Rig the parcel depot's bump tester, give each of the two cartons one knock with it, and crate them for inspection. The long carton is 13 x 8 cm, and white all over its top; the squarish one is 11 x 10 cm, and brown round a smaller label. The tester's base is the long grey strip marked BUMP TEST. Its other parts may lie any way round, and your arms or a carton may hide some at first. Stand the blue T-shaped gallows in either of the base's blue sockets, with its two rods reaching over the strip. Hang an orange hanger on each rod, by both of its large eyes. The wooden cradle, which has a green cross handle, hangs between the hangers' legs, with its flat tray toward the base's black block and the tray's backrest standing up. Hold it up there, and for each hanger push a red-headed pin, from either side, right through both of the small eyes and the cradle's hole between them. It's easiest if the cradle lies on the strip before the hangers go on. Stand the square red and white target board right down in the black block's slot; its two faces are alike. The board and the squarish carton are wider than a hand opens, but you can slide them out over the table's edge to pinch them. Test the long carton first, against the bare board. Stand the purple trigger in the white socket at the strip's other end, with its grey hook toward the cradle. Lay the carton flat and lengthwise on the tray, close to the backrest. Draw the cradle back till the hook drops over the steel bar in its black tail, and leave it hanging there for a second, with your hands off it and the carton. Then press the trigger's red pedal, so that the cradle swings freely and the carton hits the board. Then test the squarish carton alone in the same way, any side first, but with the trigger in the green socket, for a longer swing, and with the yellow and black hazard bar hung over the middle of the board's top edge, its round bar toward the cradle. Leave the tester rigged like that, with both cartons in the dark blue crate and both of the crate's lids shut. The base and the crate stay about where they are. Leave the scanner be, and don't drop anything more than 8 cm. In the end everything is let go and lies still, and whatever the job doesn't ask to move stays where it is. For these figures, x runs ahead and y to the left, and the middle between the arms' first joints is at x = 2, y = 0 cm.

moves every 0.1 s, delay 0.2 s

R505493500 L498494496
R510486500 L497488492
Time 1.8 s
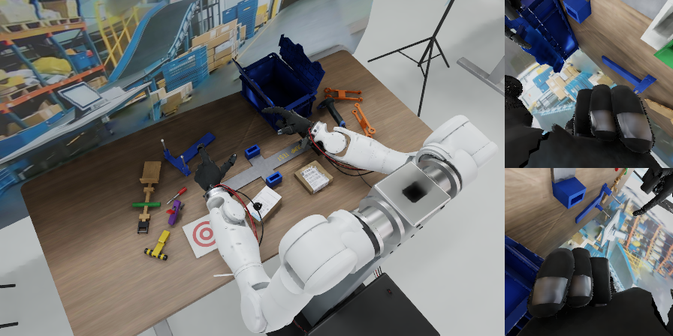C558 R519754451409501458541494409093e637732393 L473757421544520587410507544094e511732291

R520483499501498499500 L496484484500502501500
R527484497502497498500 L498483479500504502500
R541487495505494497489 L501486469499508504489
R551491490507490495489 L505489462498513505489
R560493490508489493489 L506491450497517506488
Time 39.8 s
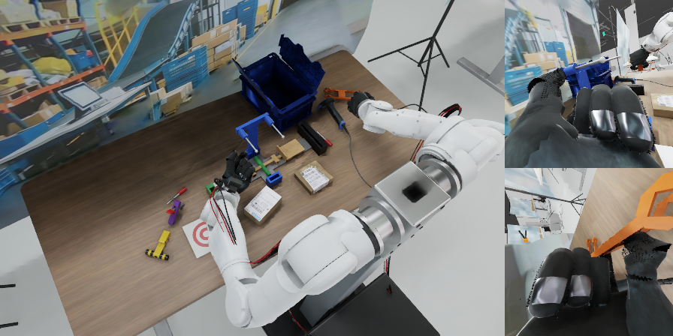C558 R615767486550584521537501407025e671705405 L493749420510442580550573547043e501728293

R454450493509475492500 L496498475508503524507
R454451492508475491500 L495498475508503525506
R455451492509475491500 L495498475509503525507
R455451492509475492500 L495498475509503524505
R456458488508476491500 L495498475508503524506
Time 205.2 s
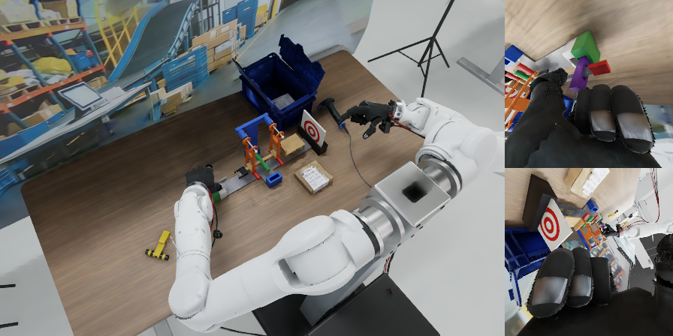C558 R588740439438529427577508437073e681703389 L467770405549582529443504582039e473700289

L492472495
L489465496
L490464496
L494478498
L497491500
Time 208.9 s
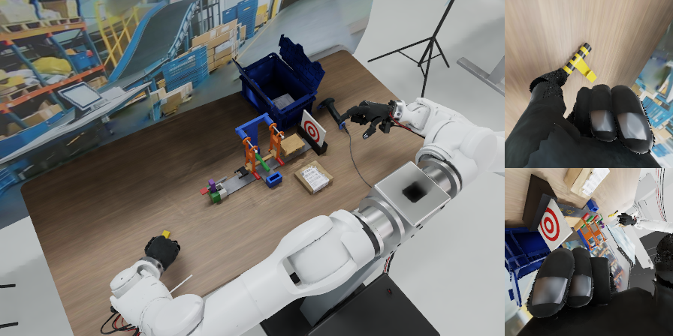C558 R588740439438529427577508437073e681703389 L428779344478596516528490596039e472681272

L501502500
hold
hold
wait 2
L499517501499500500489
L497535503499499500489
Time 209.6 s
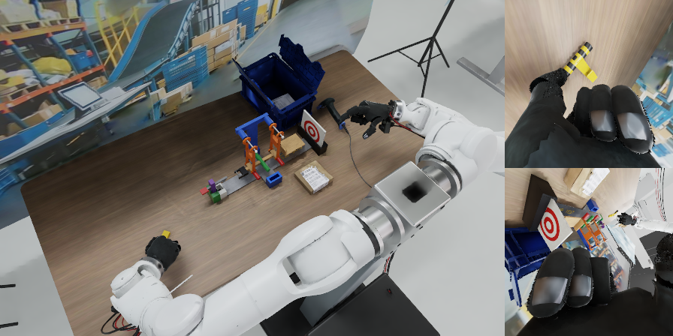C558 R588740439438529427577508437073e681703389 L429780344478596516528490595039e472681273

L498529504
L498515503
L496506501500500501494
L498504502501500501494
L499503502501500500491
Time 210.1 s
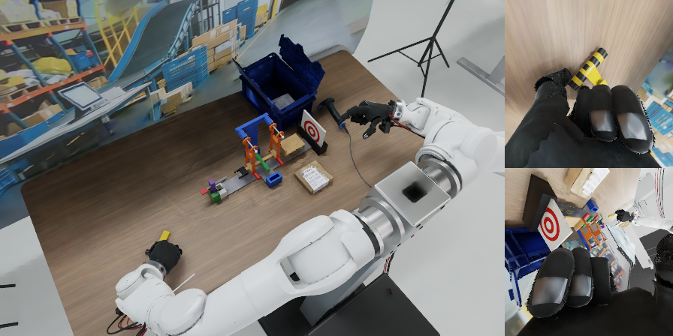C558 R588740439438529427577508437073e681703389 L428791344478596515528492596029e473690277

L500503501500500500493
L501503502500500500493
L500503502500500500495
L500502502500500500489
L500502502500499500489
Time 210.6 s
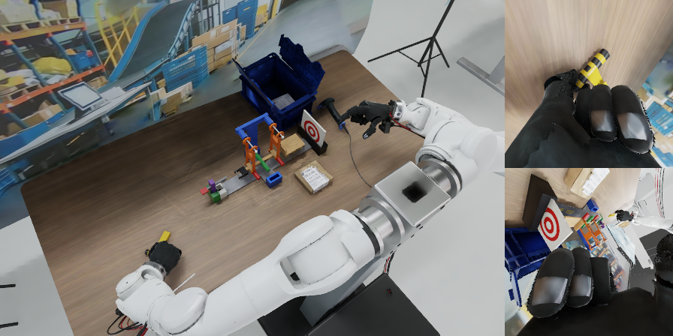C558 R588740439438529427577508437073e681703389 L428792344478596515528491596015e473692278

L500502502500499500489
L500502502
L500489502
L500475502
L499465501
L497463500
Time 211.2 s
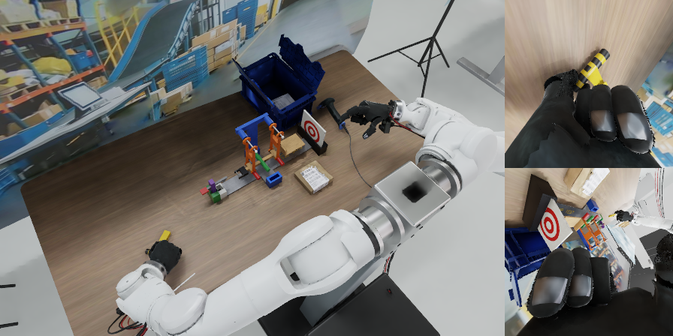C558 R588740439438529427577508437073e681703389 L428790345478596515527491596015e473690277

L499478500
L499492500
L500498501
hold
L499499500
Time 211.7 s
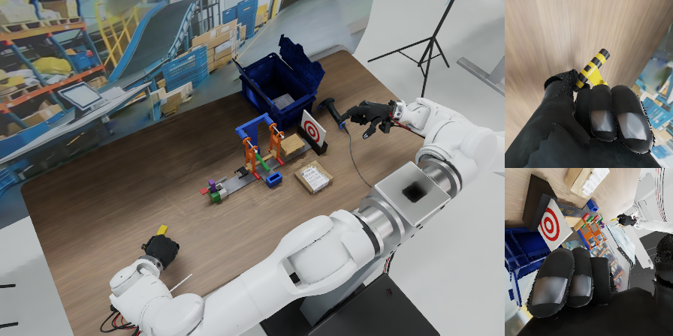C558 R588740439438529427577508437073e681703389 L428779345478596515527491596015e472681273

L498499500
hold
R496498505501500497494 L504496504501500502490
R492496510501499495494 L510493508503500503490
R482488522501497491485 L525488518507500504490
R474484531502497487487 L535484524509500505490
R465477538504496483484 L546480529510501506490
R458474539503495481489 L550478533512501507490
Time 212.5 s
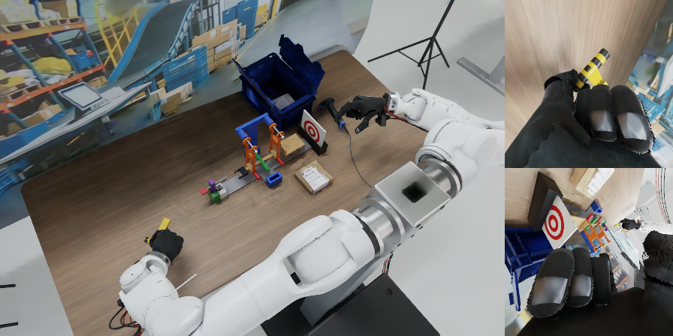C558 R583738445442536426579500438055e679699398 L433775350472593522527485595015e472677270

R450467534504495481494 L554477535513501506490
R443464528504496482500 L553477534512501507490
R439461515505496482500 L552476535513501507490
R438462506505497482500 L552476536513501507490
R438464493504496483500 L553477536513501506490
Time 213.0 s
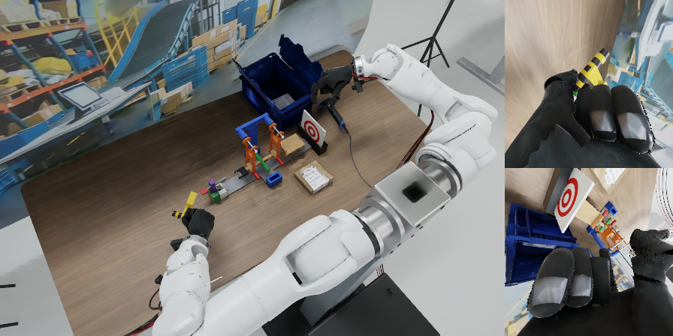C558 R563728460463554424578474443039e662700419 L454764366459582540530471591015e473671268

R439468484503497484500 L553475537514501506490
R443473473504497484500 L552476537514500506490
R447477465504497483500 L552476537514500506490
R453482460503498484500 L552476537513500506490
R458485459503498486500 L552476537513500506490
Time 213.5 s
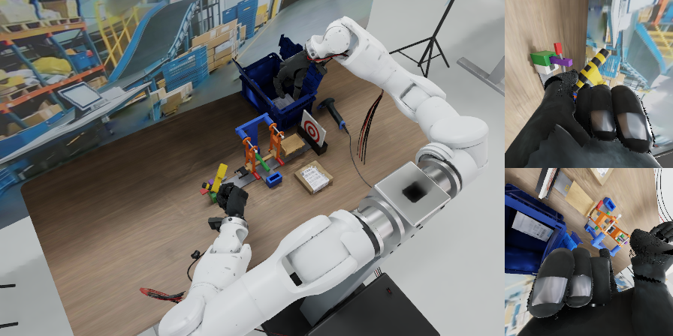C558 R530713453490568427566450444039e626695434 L480749386446560559537454581015e474684271

R468489465502499489500e462473502 L549476535513501506490e518551518
R474492471502499491500e471472501 L546478533512500505490e522549519
R485500480503500494500 L534483527510499504490
R492506481501499496500 L528487522508500503490
R498510486 L518492514505500502490
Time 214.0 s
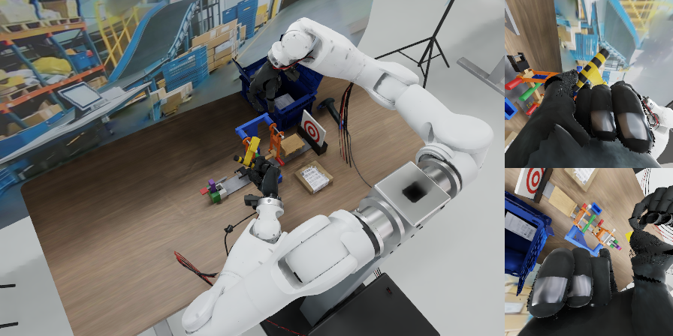C558 R513708435506571430555439443039e604684436 L504737404439538570544442569015e480706280

R500510488e506496503 L513494510503500501490
R501507494e507494504 L505498505
R502502501 L502499503
hold
hold
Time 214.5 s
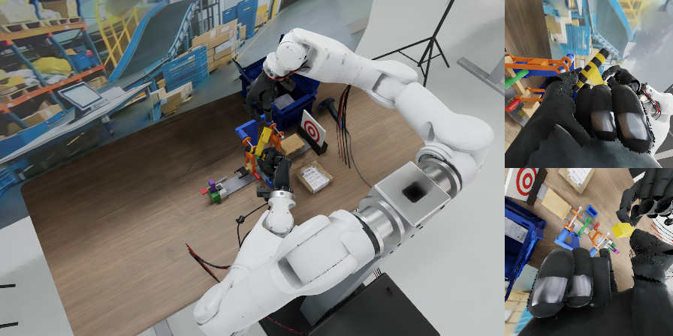C558 R512712429509571430553437443039e603682436 L511734409438531572545439565015e484714285

hold
R501508492500501501500
R502516484
R504519483
R503516486
R502512490e506499502
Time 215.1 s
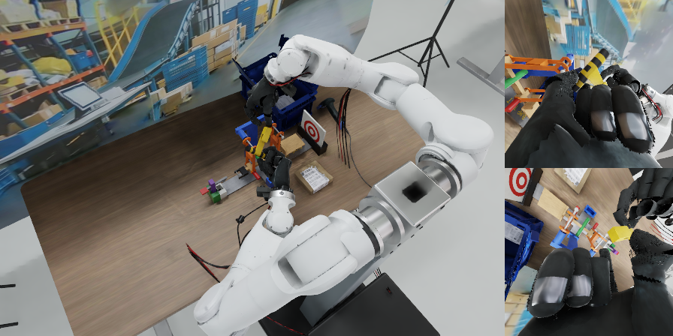C558 R512714426507571430553438442039e604684436 L511734409438531572545439565015e484714286

R501510491e506496502
R501505497501501500463
R501501499501500500463
R501500500500500500494
R500500500500500500494
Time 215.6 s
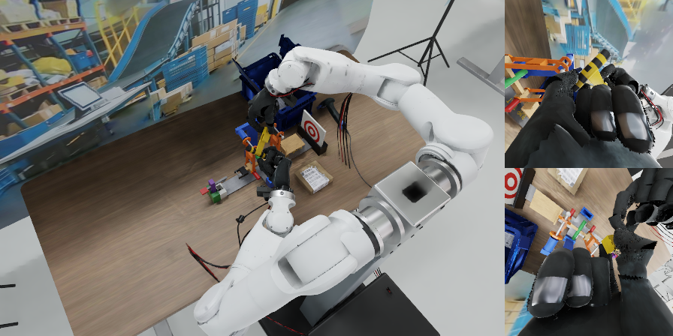C558 R513719421507571430553438442010e607685436 L511734409438531572546439565015e484714286

R500500501500500500494
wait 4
L500500500500500500529
L500500500500500500529
L500500500500500500518
hold
hold
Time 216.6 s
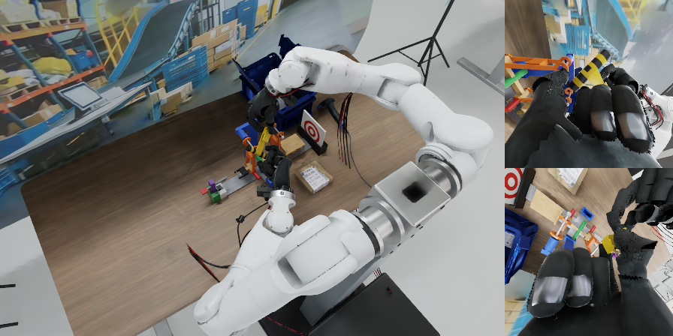C558 R513720422507571430553438442010e607685437 L511734409438531572546439565035e484714286

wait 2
L501499498
L503498496
L513494485
L522491474
L527490470
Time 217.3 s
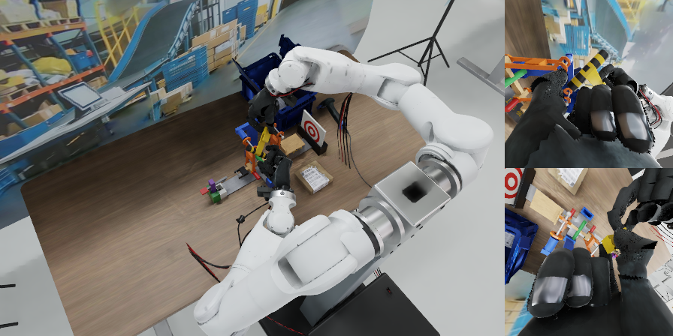C558 R513719422507571430553438442010e607685437 L512733408437530572545439565037e485714285

L527490470
L517495482
L507500493
hold
hold
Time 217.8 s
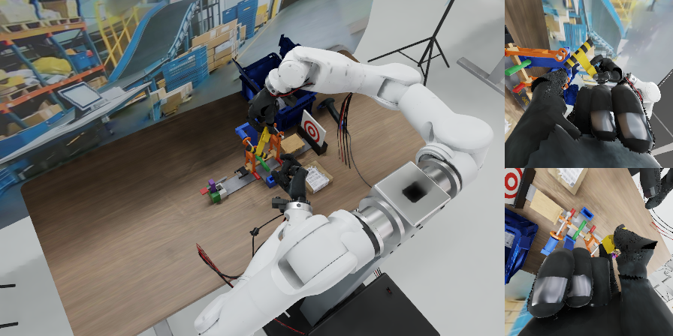C558 R513719422507571430553438442010e607685437 L522728397438531572545439565037e485712279

hold
L497500498499501497500
L493501498499501494500
L484501496498502487507
L477502494497503481507
L470500493497503479509
L468500492496503477507
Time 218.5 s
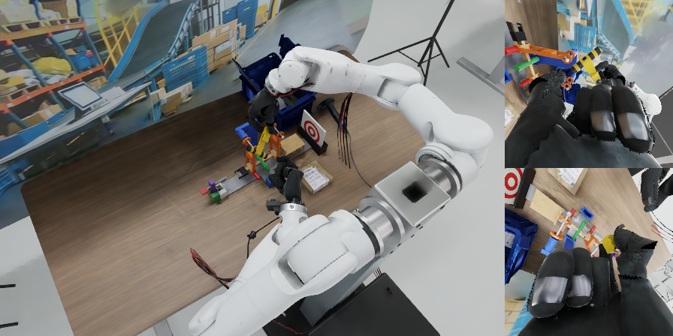C558 R513719422507571430553438442010e607685437 L519730395444541572539436566040e483708277

L467499492496503477509
L467499492496503478507
L468499491496503478508
L469500491497503477506
L472502490496503478506
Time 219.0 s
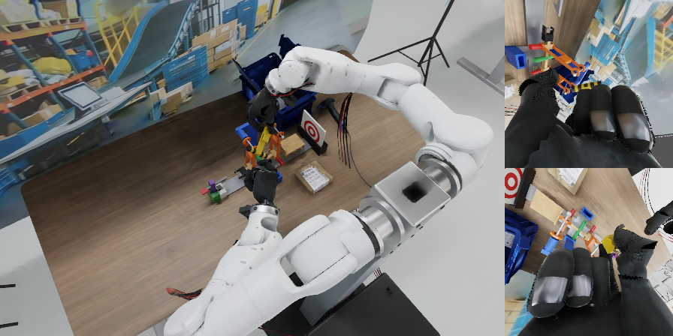C558 R513719422507571430553438442010e607685437 L503733390478569569507431572055e474686271

L474503488496503478500
L477502487496504477505
L478503486495503477500
L480503486495503477500
L482504485495503476500
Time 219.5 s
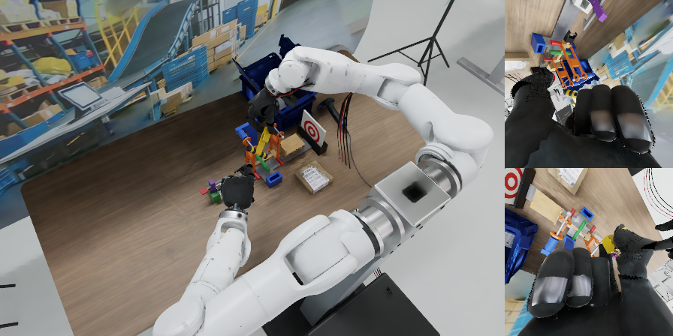C558 R513719422507571430553438442010e607685437 L492735384518576563481440578063e473671268

L482504484495503476500
L484504483495503476500
L486505483495502476500
L487506483495502476500
L489507482495503476500
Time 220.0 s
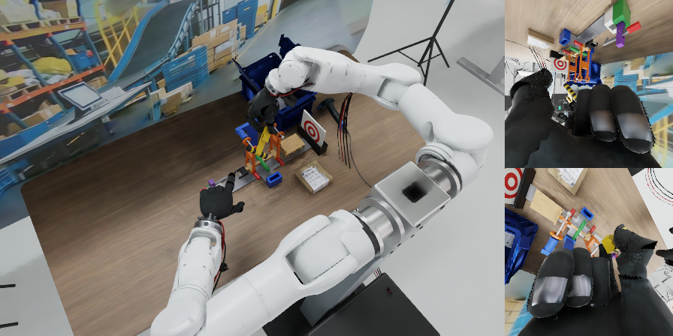C558 R513719422507571430553438442010e607685437 L485737376556564553463462585064e473666267

L491507482495503476500
L493507485496502481500
L495507488497501485500
L497505493497501489500
L497504495498500493500
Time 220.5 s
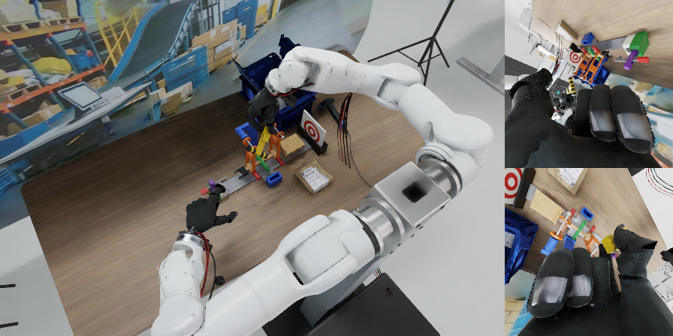C558 R513719422507571430553438442010e607685437 L481739367580539545457486589064e473669267

L498501498
hold
hold
hold
hold
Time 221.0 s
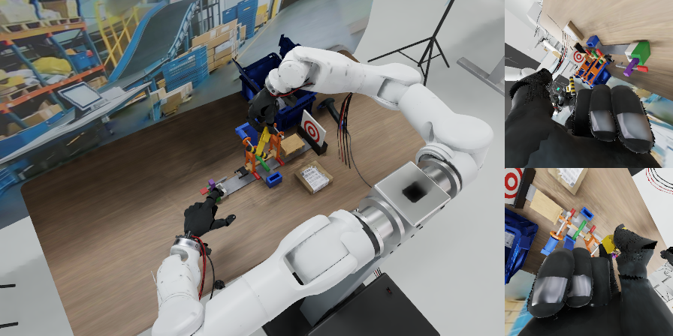C558 R513719422507571430553438442010e607685437 L481740365584533544457492590064e473671268

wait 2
R504502500502498501494
R508503500504495502494
R517506500508489504494
R525509500511485505494
R532512499513482506494
R534513499514480507494
R535513499515479507494
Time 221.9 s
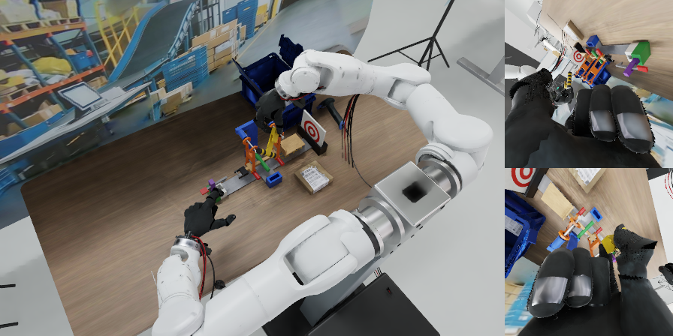C558 R519721422512579440565448444010e614686438 L481740365584532544456492590064e473671268

R535513499515479507494
R533513502514480506494
R532514505514480506494
R529514509515480507494
R527514511514480507494
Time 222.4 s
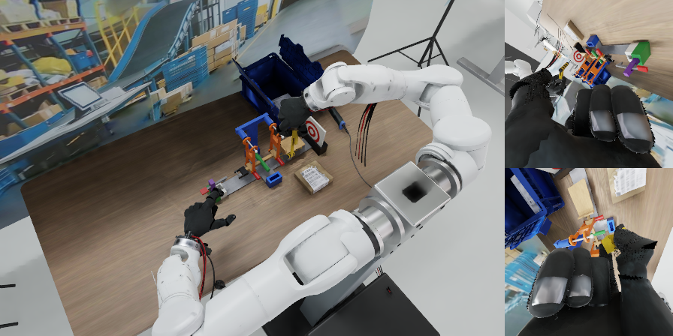C558 R537728425517595474590475465010e639686436 L481740365584532544456492590064e473671268

R524514516514480506494
R521514521514480506494
R518514526514480506494
R516515531514481506494
R514515535513482506494
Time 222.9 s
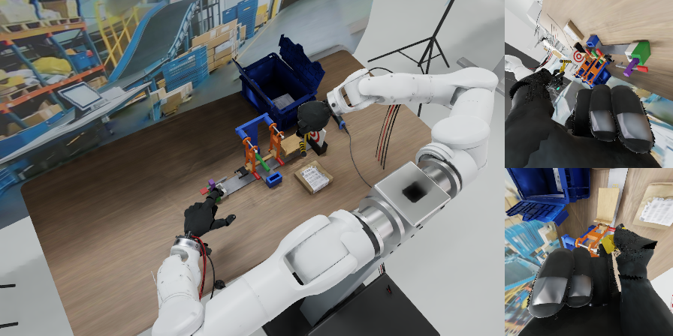C558 R548733434506599509600495499010e658682429 L481740365584532544456492590064e473671268

R513516537513481506494
R512515538513482506494
R512514537513483506494
R511513531511486505494e500506499
R510513527508489504494e498507500
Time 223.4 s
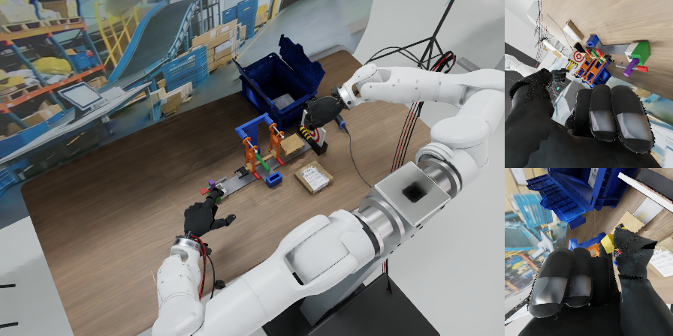C558 R553739451487594532594502533010e665680425 L481740365584532544456492590064e473671268

R509515519505493503494
R511518515502497501494
R510517507
R508514505
R504508501
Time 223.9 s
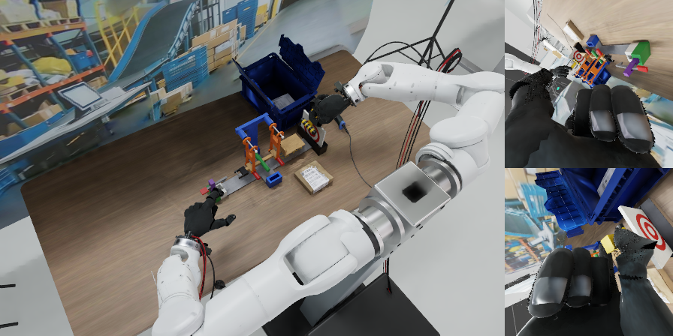C558 R559746464473587541586502550010e664682425 L481740365584532544456492590064e473671268

R501504500
hold
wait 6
R502502501501500499494
R504504502501500498494
R504504502
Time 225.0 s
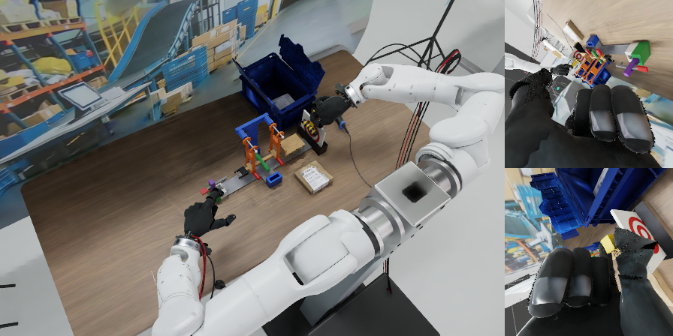C558 R560749465474587541586503550010e664683425 L481740365584532544456492590064e473671268

R502505502
R501506501
R500508499
R500506500
R500506500
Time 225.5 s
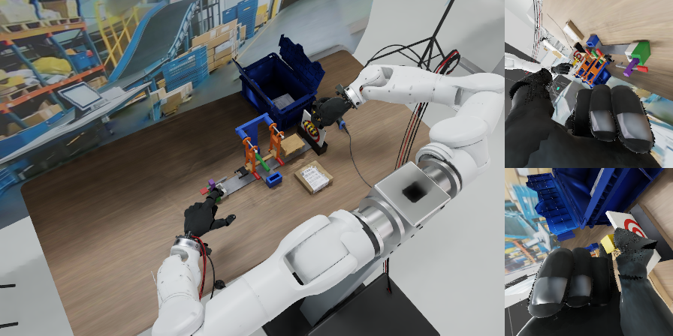C558 R561752465475587542586501550010e664683425 L481740365584532544456492590064e473671268

R501507501
R501508500
R500506500
R500506500
R500507500
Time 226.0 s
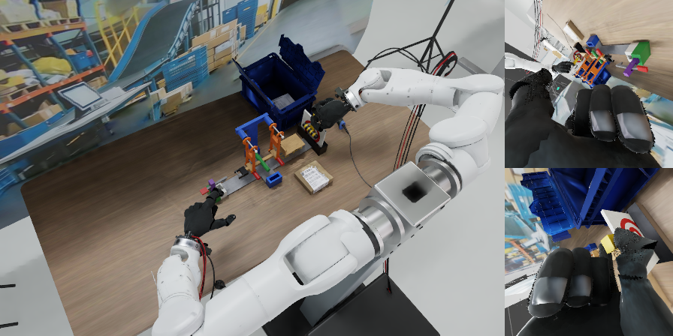C558 R561755465475587542586501551010e663684425 L481740365584532544456492590064e473671268

R501508500
R500506500
R502505500
R500500500500500500494
hold
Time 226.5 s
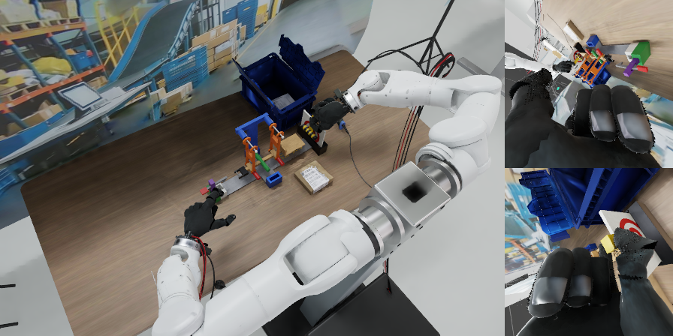C558 R561757465474587542586502551010e662685426 L481740365584532544456492590064e473671268

hold
hold
R500501500500500500531
R500501500500500500531
R501501500500500500518
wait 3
